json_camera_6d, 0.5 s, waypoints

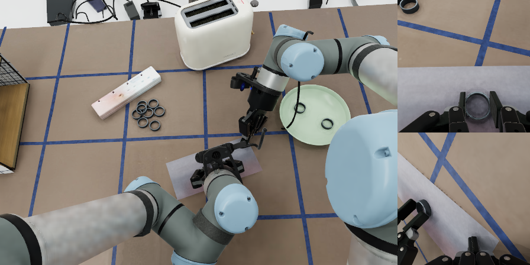R 127 28 860, -31 87 40, 61 -14 78, 0. L 34 88 830, -15 -19 97, 95 -31 8, 31. Camera 813, -6 -42 -90
{"right": {"position": [0.127, 0.028, 0.860], "rotation": [-0.734, -0.480, 0.481, 0.606, -0.143, 0.782], "gripper": 0.000}, "left": {"position": [0.034, 0.088, 0.830], "rotation": [-0.284, -0.931, -0.229, 0.947, -0.309, 0.082], "gripper": 0.031}}

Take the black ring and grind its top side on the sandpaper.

{"right": {"position": [0.127, 0.028, 0.860], "rotation": [-0.734, -0.479, 0.481, 0.607, -0.143, 0.782], "gripper": 0.001}, "left": {"position": [-0.002, 0.099, 0.827], "rotation": [-0.285, -0.931, -0.227, 0.947, -0.310, 0.085], "gripper": 0.000}}
